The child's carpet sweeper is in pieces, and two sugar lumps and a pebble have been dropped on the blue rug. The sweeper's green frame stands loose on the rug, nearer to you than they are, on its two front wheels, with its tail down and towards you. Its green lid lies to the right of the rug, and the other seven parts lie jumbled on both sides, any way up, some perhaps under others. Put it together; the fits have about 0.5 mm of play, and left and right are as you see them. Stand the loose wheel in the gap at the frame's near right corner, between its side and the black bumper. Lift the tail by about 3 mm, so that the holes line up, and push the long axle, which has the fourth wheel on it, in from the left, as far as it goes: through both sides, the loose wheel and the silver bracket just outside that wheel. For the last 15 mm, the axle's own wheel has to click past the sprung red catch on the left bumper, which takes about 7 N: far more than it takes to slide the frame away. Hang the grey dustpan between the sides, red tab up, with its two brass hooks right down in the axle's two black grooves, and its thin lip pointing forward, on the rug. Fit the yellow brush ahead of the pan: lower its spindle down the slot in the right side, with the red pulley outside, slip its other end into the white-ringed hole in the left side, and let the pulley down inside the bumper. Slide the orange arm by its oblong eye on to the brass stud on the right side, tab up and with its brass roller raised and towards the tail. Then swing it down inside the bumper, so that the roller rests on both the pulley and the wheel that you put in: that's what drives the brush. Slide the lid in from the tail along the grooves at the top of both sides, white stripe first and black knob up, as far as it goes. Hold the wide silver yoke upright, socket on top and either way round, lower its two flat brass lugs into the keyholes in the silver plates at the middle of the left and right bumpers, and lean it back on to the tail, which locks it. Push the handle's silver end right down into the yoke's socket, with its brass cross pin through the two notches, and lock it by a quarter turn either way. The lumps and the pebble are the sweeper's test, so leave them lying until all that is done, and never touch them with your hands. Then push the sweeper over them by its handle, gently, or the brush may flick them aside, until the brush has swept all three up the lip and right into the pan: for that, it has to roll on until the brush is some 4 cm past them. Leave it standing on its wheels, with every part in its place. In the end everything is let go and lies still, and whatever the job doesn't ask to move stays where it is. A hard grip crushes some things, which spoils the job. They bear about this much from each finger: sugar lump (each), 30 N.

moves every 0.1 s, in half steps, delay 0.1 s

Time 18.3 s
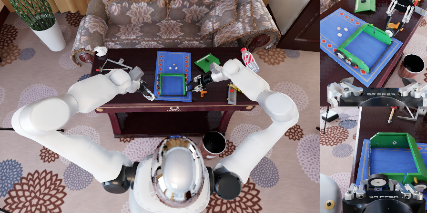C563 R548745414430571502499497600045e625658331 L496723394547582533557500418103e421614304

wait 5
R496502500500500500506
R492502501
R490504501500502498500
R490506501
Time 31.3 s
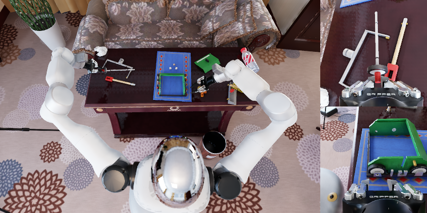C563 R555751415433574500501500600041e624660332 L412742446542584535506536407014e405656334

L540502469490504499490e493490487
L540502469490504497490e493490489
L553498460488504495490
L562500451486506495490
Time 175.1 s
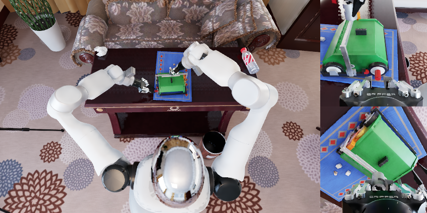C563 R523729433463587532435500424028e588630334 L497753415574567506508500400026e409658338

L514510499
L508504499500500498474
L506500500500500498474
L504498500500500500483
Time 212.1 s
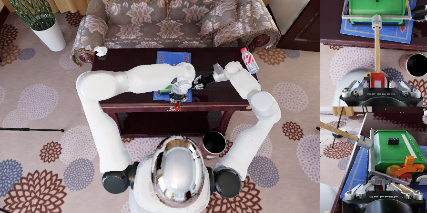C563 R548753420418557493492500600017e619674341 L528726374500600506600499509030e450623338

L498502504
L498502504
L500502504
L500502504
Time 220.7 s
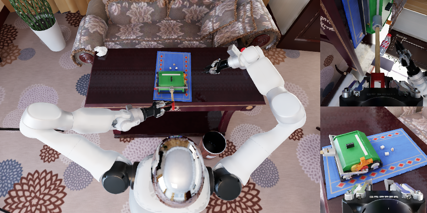C563 R572727436438574526540501592029e625652326 L524725376587522544500411545030e396649317

L483500513502504502490e514474501
L489500511e514476505
L493500509
L496498506
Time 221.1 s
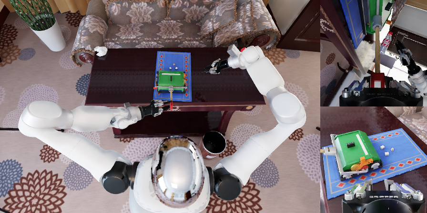C563 R572727436438574526540501592029e625652326 L522725377588522541502410544030e398646317

L498498506
L498498506
L498498506
L498498504
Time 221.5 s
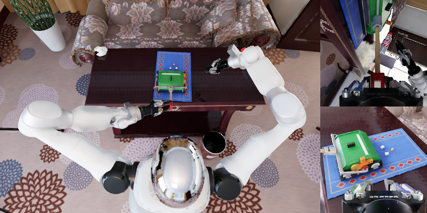C563 R572727436438574526540501592029e625652326 L522725377588522541502410544030e398646317

L498498504
hold
hold
hold
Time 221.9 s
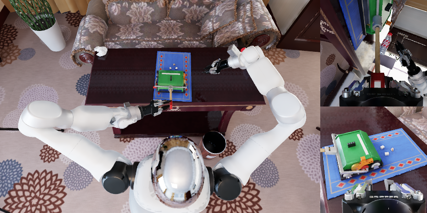C563 R572727436438574526540501592029e625652326 L522726378588522542502410544030e398646317

hold
hold
L501498518
L501498538
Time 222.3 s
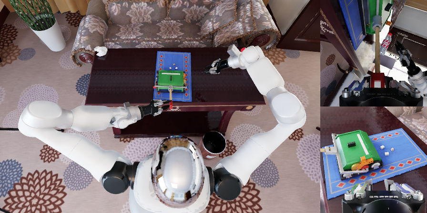C563 R572727436438574526540501592029e625652326 L522725378588522542502410544030e399645317

L502498548e535476531
L502498546e541472535
L504500544
L502498544
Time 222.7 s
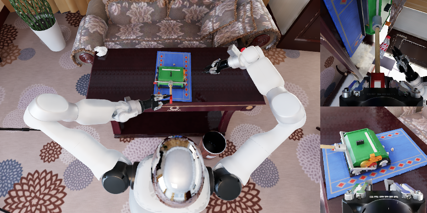C563 R572727436438574526540501592029e625652326 L522725387588522542502410544030e404642323

L503496542
L503498538e532484523
L503498532e534482523
L502500528
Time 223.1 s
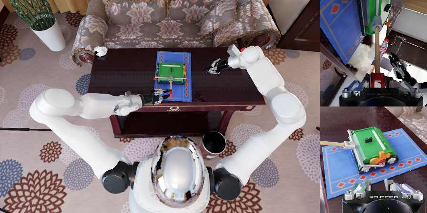C563 R572727436438574526540501592029e625652326 L522725396588522542502410544030e409640327

L502498528
L504498528
L504498528
L502498528
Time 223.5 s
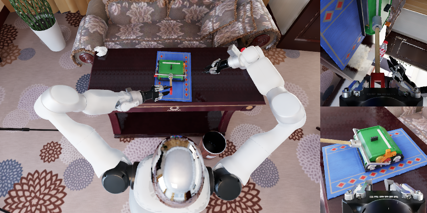C563 R572727436438574526540501592029e625652326 L522725401588523542502410544030e412640330

L502498528
L504498528e517498515
L504498528
L502498528
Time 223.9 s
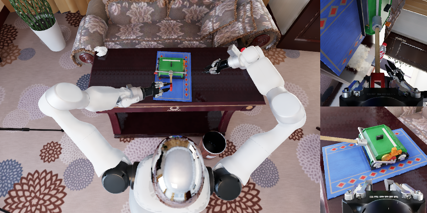C563 R572727436438574526540501592029e625652326 L522725407588523542502410544030e415640333

L502498528
L504498528
L504498528
L502498528
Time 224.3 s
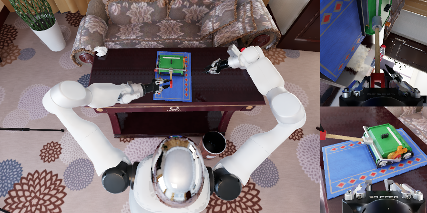C563 R572727436438574526540501592029e625652326 L523725413588523542502410544030e417641336

L502498528e497516508
L504498528e495518508
L502496530
L502496528
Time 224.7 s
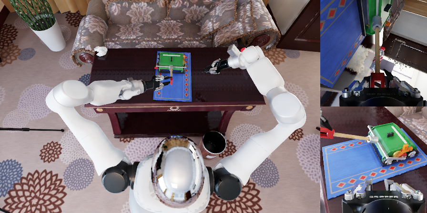C563 R572727436438574526540501592029e625652326 L523725419588523542502410544030e418643338

L502498528
L502498528
L503498518e488520503
L503498516e484522501
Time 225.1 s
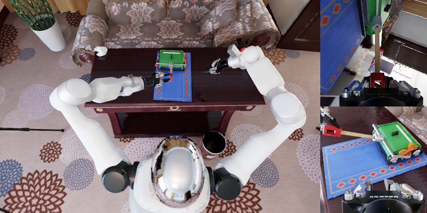C563 R572727436438574526540501592029e625652326 L523725424588523542502410544030e419645340

L501496516
L501496516
L503498508
L503498508e488516501
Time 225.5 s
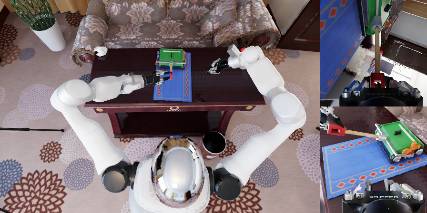C563 R572727436438574526540501592029e625652326 L523725427588523542502410544030e418648341

L503498512e486520501
L501496514
L501496514
L500498506
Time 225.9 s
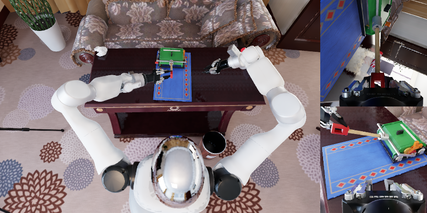C563 R572727436438574526540501592029e625652326 L524725429588523542502410544030e417650342

Le494508498
hold
hold
hold
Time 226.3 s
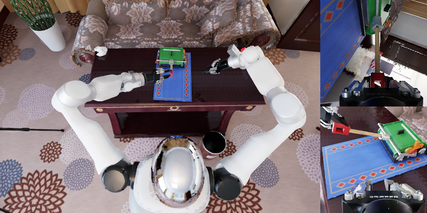C563 R572727436438574526540501592029e625652326 L524725430588523542502410544030e417652342

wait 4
L502504498
L502510500
L502508500498500500535
L500504500498500500535
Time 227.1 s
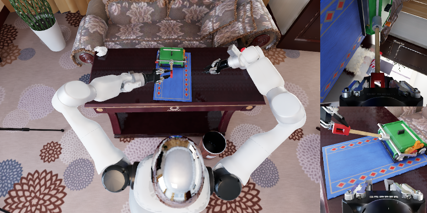C563 R572727436438574526540501592029e625652326 L524726430588522542502410544031e417652342

L502504498500500500531
L502504498500500500513
L502504498
L500504498
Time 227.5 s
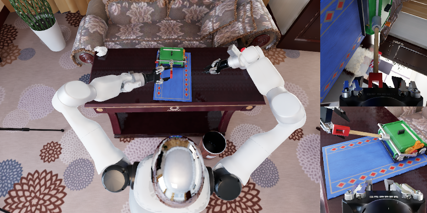C563 R572727436438574526540501592029e625652326 L524725431588522542501410544064e416652342

L500504498
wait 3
L477496488
L454490478
L463488485
L469490484e466506473
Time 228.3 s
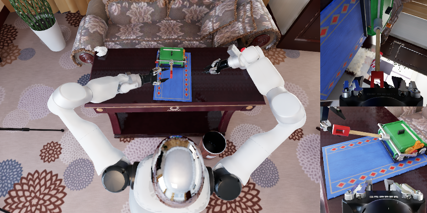C563 R572727436438574526540501592029e625652326 L518725428588522542502410544064e413652339

L468488480e461508467
L463484485
L483488489
L483492491
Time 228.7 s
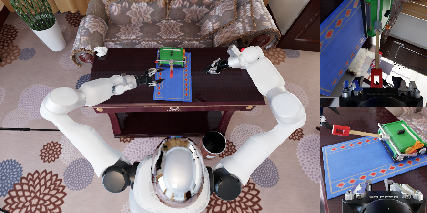C563 R572727436438574526540501592029e625652326 L512724425588522542502410544064e407652334

L481494489
L479492492
L485494491
L487494491e478512482
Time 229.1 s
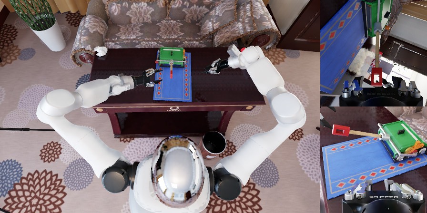C563 R572727436438574526540501592029e625652326 L509723424588522542502410544064e404653331

L485494491e478514482
L486492495
L490494495
L494494496
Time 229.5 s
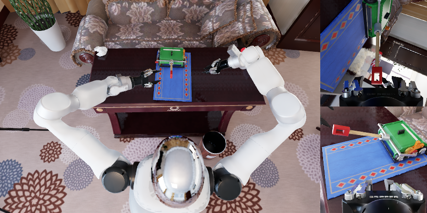C563 R572727436438574526540501592029e625652326 L507722422588522542502410544064e401654328

L498496498
hold
hold
hold
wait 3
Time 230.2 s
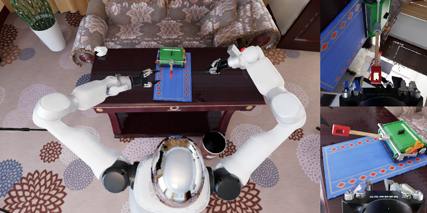C563 R572727436438574526540501592029e625652326 L506722422588522542502410544064e401654328

hold
hold
hold
hold
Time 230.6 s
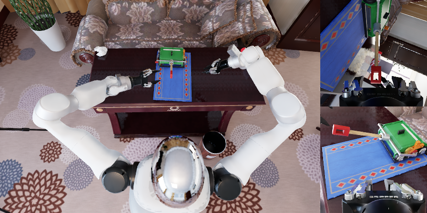C563 R572727436438574526540501592029e625652326 L506722422588522542501410544064e401654328

hold
hold
hold
hold
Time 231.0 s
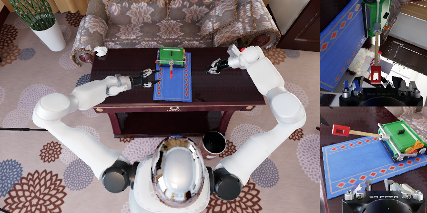C563 R572727436438574526540501592029e625652326 L506722422588522542502410544064e401654328

hold
hold
hold
hold
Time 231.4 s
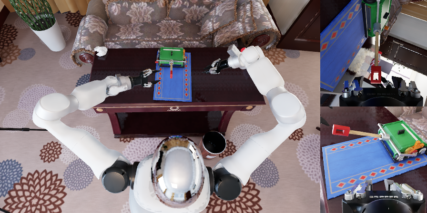C563 R572727436438574526540501592029e625652326 L506722422588522542502410544064e401654328

done
